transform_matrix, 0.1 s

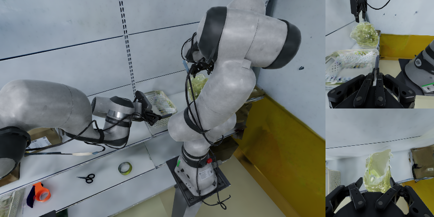R 387 -662 226, 23 -10 -97, -18 -98 6, 89. L 244 -316 163, 1 -79 -61, -100 -4 4, 10. Camera -307 -83 874, 62 -29 -73, -42 -91 0
right matrix: 0.956 -0.184 0.227 0.387 -0.165 -0.981 -0.103 -0.662 0.242 0.061 -0.968 0.226; gripper: 0.089
left matrix: 0.057 -0.998 0.007 0.244 -0.611 -0.040 -0.791 -0.316 0.790 0.041 -0.612 0.163; gripper: 0.010

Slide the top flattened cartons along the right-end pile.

right matrix: 0.933 -0.264 0.245 0.375 -0.242 -0.963 -0.115 -0.683 0.266 0.048 -0.963 0.240
left matrix: 0.090 -0.993 -0.079 0.242 -0.642 0.003 -0.767 -0.275 0.761 0.120 -0.637 0.192; gripper: 0.000
